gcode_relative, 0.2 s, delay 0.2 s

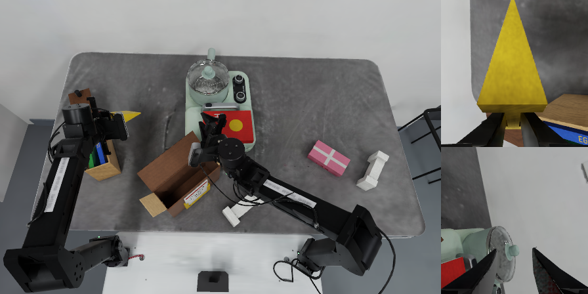R 367 42 274, 85 49 -22, 35 -21 91, 30. L 394 342 205, 71 4 -71, -70 -12 -71, 10. Camera 4 11 941, 39 -3 -92, 2 -100 4

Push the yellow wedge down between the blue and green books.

T1 G91 G1 X0.0 Y0.0 Z0.0 A0.0 B0.0 C0.0 S30.6
T2 G91 G1 X-6.9 Y12.3 Z8.8 A9.5 B3.1 C-7.3 S0.0
